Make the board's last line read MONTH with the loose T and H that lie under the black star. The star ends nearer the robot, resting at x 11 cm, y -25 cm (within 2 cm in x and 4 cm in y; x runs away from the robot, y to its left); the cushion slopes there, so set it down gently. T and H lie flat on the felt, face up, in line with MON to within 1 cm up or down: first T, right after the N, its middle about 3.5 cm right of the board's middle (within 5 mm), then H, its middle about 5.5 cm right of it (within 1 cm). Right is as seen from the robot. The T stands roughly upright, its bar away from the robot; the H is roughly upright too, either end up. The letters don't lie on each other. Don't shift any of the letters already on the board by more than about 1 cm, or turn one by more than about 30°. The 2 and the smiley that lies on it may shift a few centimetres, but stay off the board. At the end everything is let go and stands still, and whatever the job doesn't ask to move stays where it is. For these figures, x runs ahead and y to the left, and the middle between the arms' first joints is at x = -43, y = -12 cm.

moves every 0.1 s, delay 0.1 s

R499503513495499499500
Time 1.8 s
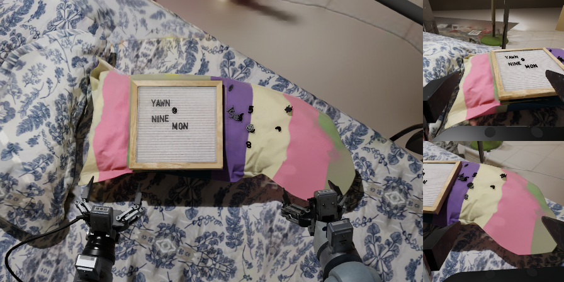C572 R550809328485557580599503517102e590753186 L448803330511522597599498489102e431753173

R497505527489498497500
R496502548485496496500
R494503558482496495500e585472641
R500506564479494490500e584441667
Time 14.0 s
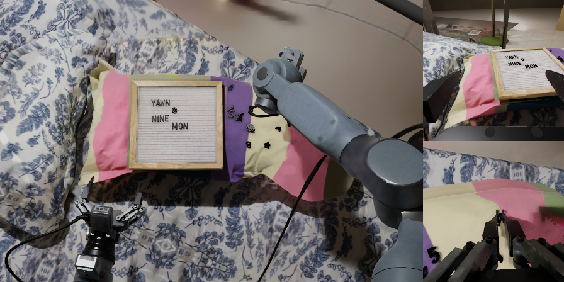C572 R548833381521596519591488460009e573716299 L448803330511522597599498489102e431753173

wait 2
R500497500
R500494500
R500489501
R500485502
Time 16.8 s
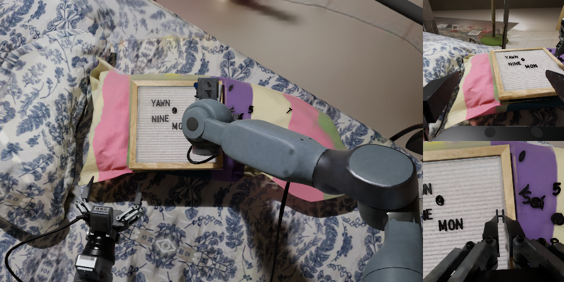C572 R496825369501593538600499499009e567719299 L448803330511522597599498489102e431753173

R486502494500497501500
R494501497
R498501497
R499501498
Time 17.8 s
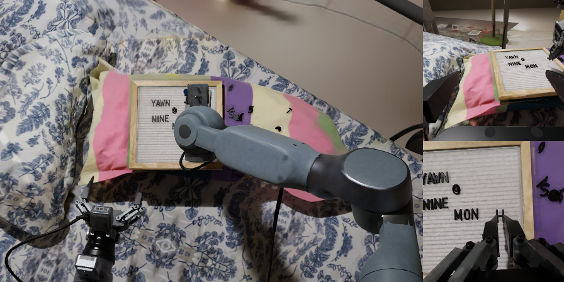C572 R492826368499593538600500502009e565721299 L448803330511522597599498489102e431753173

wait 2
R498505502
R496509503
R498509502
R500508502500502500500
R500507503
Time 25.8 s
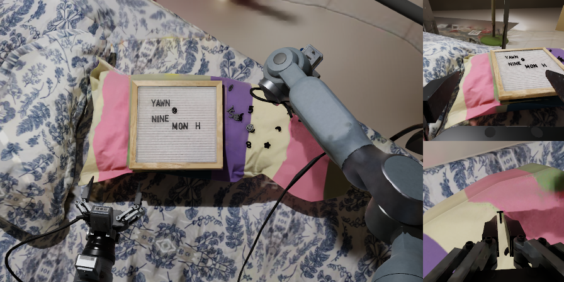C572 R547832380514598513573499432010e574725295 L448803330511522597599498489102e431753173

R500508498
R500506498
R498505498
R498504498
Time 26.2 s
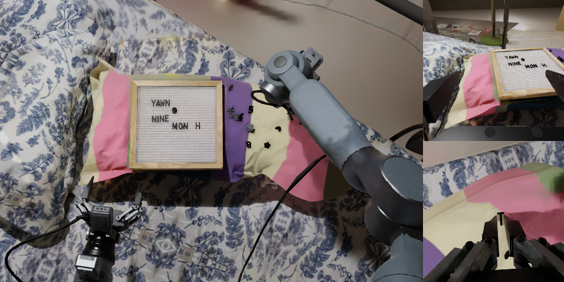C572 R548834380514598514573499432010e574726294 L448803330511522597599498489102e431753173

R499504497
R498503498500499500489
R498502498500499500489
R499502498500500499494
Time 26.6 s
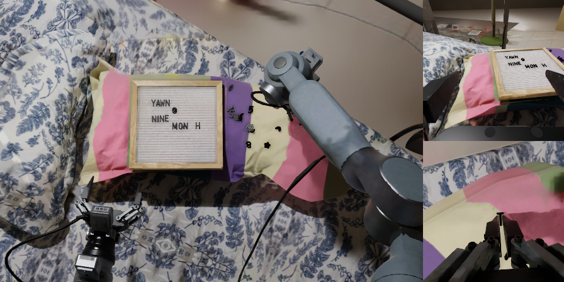C572 R548834380514598514573499432006e574726294 L448803330511522597599498489102e431753173

R500502498500500499494
R499502498500500500494
R498498498
R499495498
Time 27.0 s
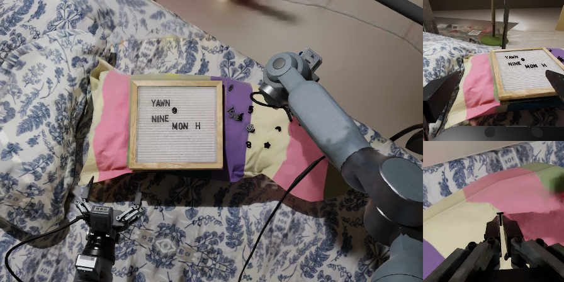C572 R548834380515598514573499432006e574726294 L448803330511522597599498489102e431753173

R499489500
R501484502
R500487504
R499493504
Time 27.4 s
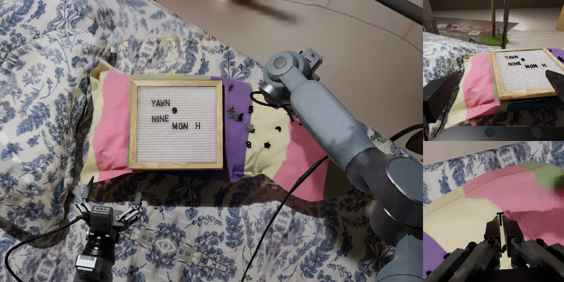C572 R548831379514598513574498432006e576725294 L448803330511522597599498489102e431753173

R500497502
R500498501
R500498501
R501498501
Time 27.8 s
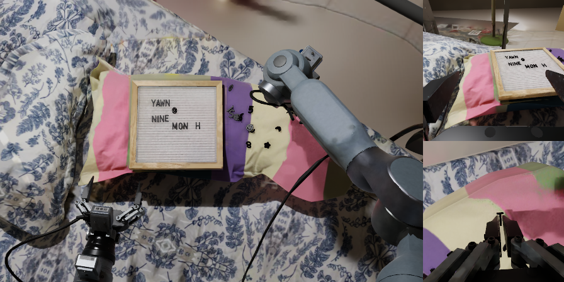C572 R547830379514598514573499432006e577725294 L448803330511522597599498489102e431753173

R501499501
hold
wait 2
R484496498500494500494
R469493494500489501494
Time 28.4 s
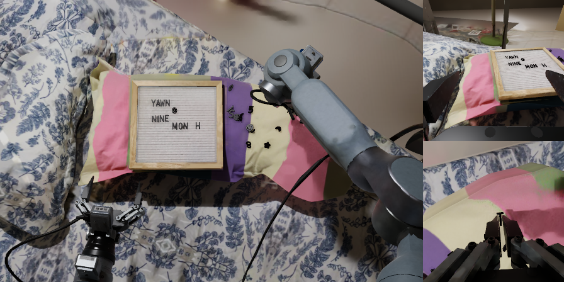C572 R547830379514598514574498433006e576725294 L448803330511522597599498489102e431753173

R447492490502482500494
R435493487503478500494
R427497484505475499494
R429500485506476498494
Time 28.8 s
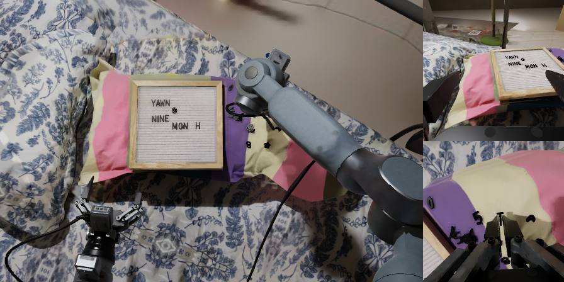C572 R524826376510597522590500456006e573725295 L448803330511522597599498489102e431753173

R430503482506476497494e476512497
R430504482507476498494e475513496
R437505481505479500495
R448504484505482500495
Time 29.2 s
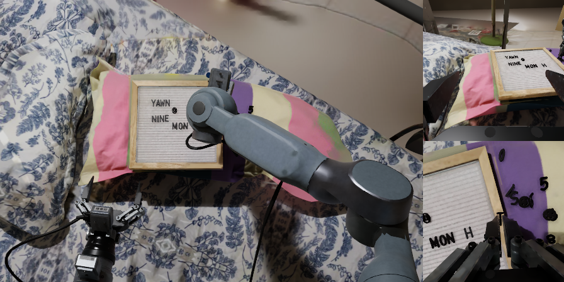C572 R498827371504594534599500486006e565728295 L448803330511522597599498489102e431753173

R464502490504487499495
R474503491502491499495
R487502495501495500495
R496502497
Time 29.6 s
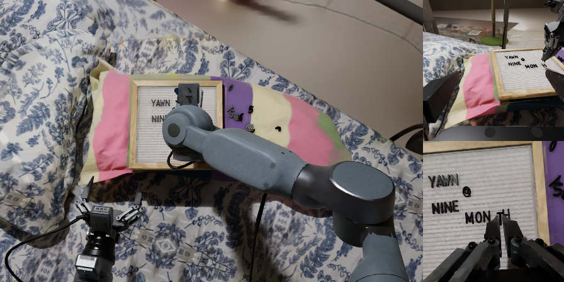C572 R486827369500592538600501499006e560728295 L448803330511522597599498489102e431753173

R501502498
R500502498
R500502498
R500502498
R500502498
hold
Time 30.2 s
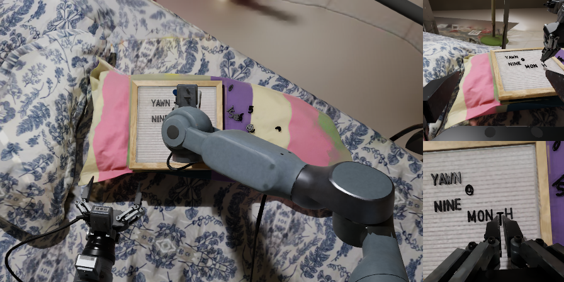C572 R487827368500592538600500500006e560729295 L448803330511522597599498489102e431753173

hold
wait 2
R499504502
R499507503
R499508503
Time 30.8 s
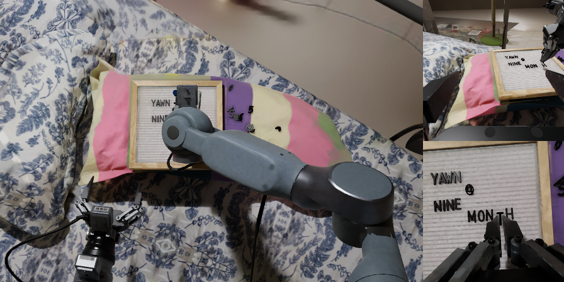C572 R487829369499592538600501500006e560729295 L448803330511522597599498489102e431753173

R498507503
R498504502
R499505501
R499506501
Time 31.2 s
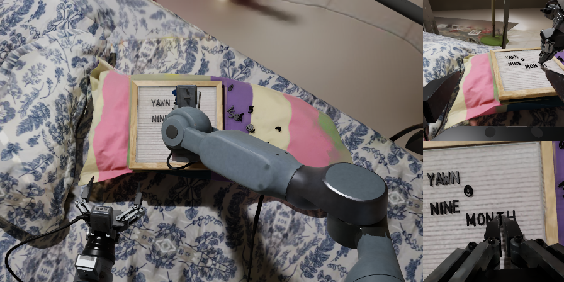C572 R486831370500592538600501500006e558729294 L448803330511522597599498489102e431753173

R499505500
R500503500
hold
R499501500500499500514
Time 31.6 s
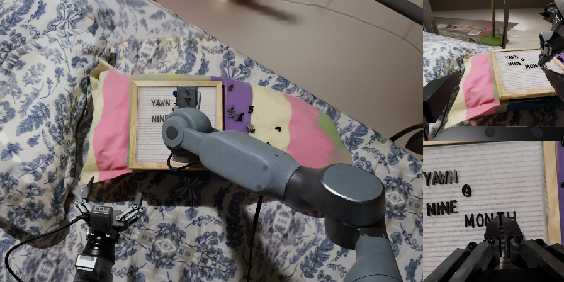C572 R486832370500592538600500500006e557730294 L448803330511522597599498489102e431753173

hold
hold
R499500500500500500494
R499500500500500500491
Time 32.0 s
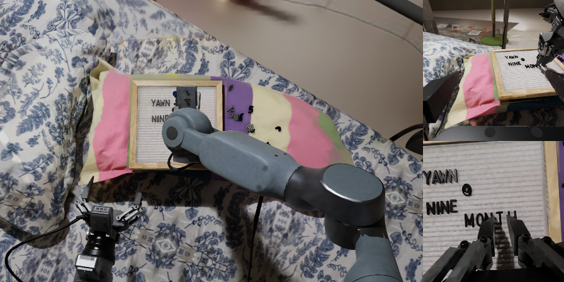C572 R486832370499592538600500501016e557730294 L448803330511522597599498489102e431753173

R500500500500500500493
hold
hold
hold
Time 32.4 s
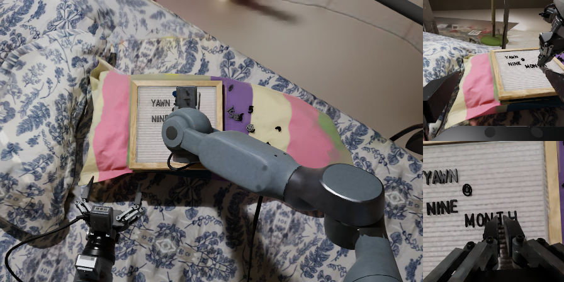C572 R486832370499592538600500501008e558730294 L448803330511522597599498489102e431753173

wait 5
R500495500
R500490499
R504480492
R508471485
R510472479500500501540
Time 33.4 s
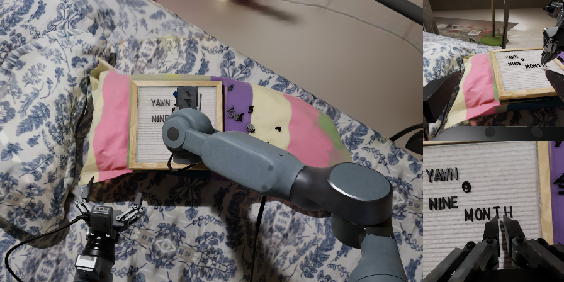C572 R489827366501593538600499500008e563729294 L448803330511522597599498489102e431753173

R509475475500499501540
R507482478500499501531
R504487484500499501512
R501493492
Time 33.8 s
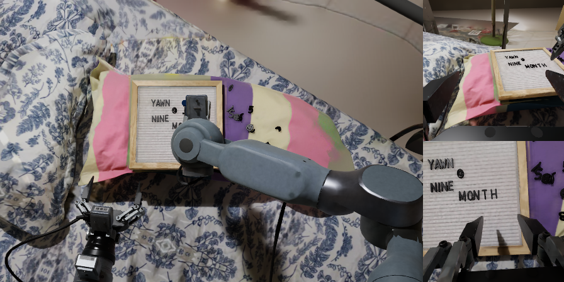C572 R492819358500593538600500501049e572728293 L448803330511522597599498489102e431753173

R501498498
hold
hold
hold
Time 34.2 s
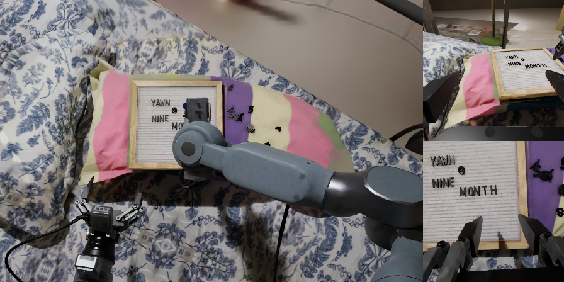C572 R492819357499593538600500501049e573727293 L448803330511522597599498489102e431753173

hold
hold
hold
hold
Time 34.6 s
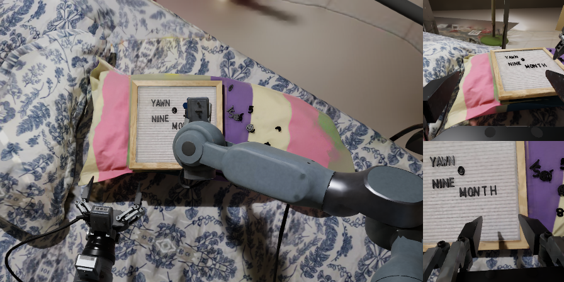C572 R492819357499593538600500501049e574727293 L448803330511522597599498489102e431753173

hold
hold
hold
hold
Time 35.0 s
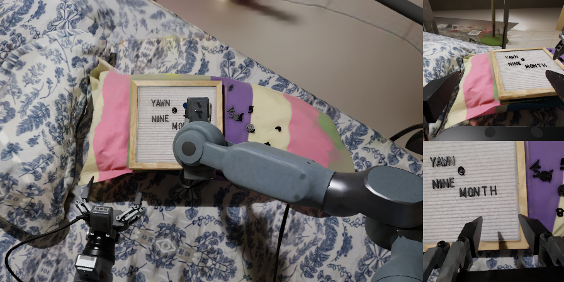C572 R492819357499593538600500501049e574727293 L448803330511522597599498489102e431753173

hold
hold
hold
hold
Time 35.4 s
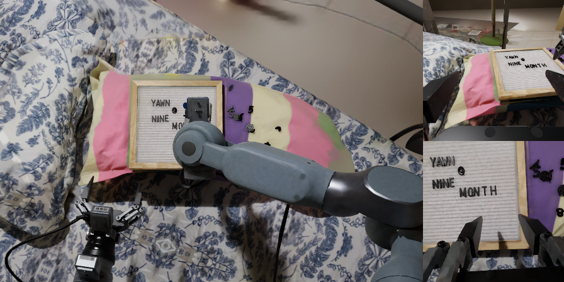C572 R492819357499593538600500501049e574727293 L448803330511522597599498489102e431753173

done
